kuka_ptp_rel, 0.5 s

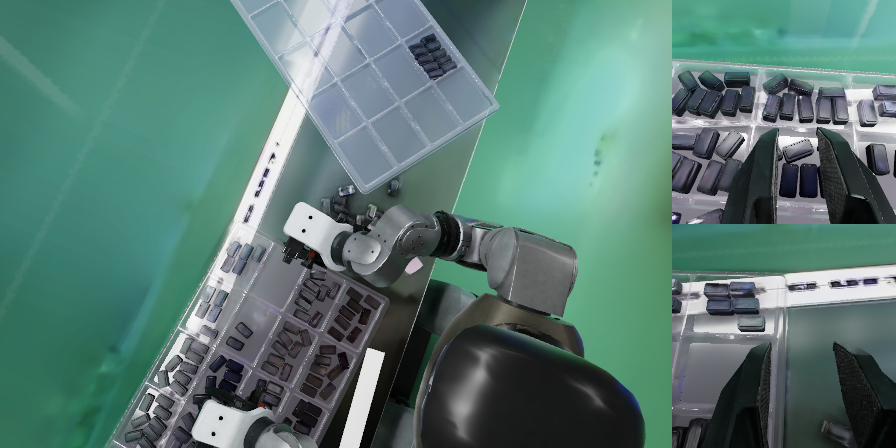R joints -14 -15 7 -37 70 65 -69, 285 -120 98, 76 -6 -65, -8 -100 -1, 33. L joints -10 16 3 -38 -31 69 19, 314 147 94, 84 -5 -54, -5 -100 1, 20. Camera 169 2 881, 8 -20 -98, -93 -36 0

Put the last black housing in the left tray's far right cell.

R: PTP_REL {A1 0.01, A2 0.20, A3 -0.14, A4 -0.04, A5 -0.36, A6 0.36, A7 0.14}
R: GRIP(33.0)
L: GRIP(18.5)
